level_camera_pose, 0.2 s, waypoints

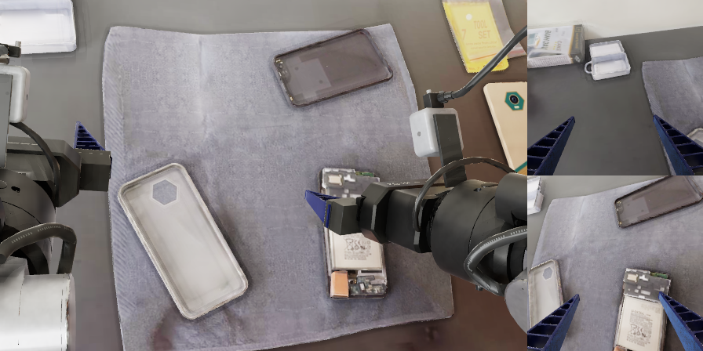R 263 635 246, -36 77 53, 93 26 25, 103. L -83 608 275, -3 58 81, 100 1 3, 103. Camera 705, 23 90 36, 97 -25 0
R566659312464577553593526525103 L479652319497558581600501503103

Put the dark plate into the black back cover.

R564661312472585545596521518103
